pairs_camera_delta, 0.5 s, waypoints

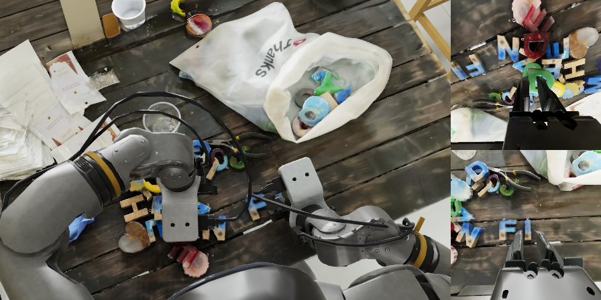R 104 84 663, -22 -18 96, 94 -31 15, 20. L -66 81 649, 2 43 90, -100 6 -1, 13. Camera 701, 0 -32 -95

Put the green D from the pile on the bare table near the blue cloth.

R: position x=+0 y=+0 z=+0 rotation rx=-0.1 ry=+0.1 rz=+0.0 grip=-1 | L: position x=-151 y=+113 z=-29 rotation rx=-0.4 ry=-10.8 rz=-29.0 grip=-13
